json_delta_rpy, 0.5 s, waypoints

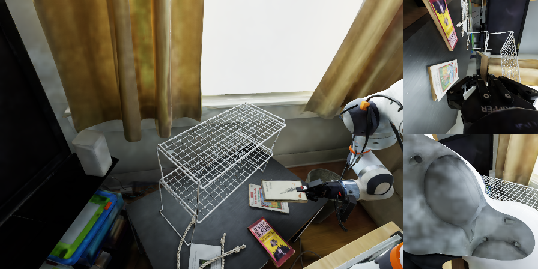R 365 -176 169, 42 88 -21, 8 20 98, 17. Camera 47 461 868, 72 -32 -62, -36 -93 7

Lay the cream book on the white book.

{"arm": {"position": {"x": 55.0, "y": -6.4, "z": -62.8}, "rotation": {"roll": -5.2, "pitch": 3.7, "yaw": -4.2}, "grip": 0.00}}
